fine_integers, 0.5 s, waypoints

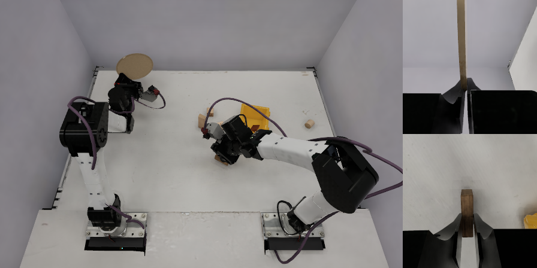R 239 -75 50, 25 45 -86, 87 -50 -1, 15. L 562 340 159, 100 -1 -2, -2 0 -100, 5. Camera -115 15 870, 49 0 -87, 0 -100 0
23904,-7495,5050,-24113,-13900,-6602,1475,56224,34021,15918,-12193,12328,-12085,458

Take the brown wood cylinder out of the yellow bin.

24008,-7668,3640,-24564,-13829,-6355,0,56224,34018,15910,-12213,12442,-12102,0
